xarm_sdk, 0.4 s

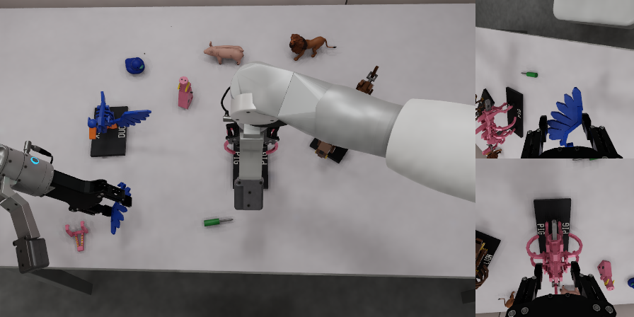R 500 -33 152, 20 -1 -98, 4 100 0, 39. L 400 216 110, -6 -60 -80, -13 80 -59, 47. Camera 156 -5 848, 41 0 -91, -3 -100 -1
right.set_servo_cartesian([500.1, -33.3, 152.4, -180.0, 11.7, 177.7])
right.set_gripper_position(453)
left.set_servo_cartesian([400.3, 215.9, 109.9, -143.4, -6.9, -176.1])
left.set_gripper_position(550)

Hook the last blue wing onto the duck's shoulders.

right.set_servo_cartesian([500.1, -33.3, 152.4, -179.9, 11.7, 177.7])
right.set_gripper_position(457)
left.set_servo_cartesian([421.4, 239.5, 135.6, -128.0, -17.4, -162.2])
left.set_gripper_position(21)
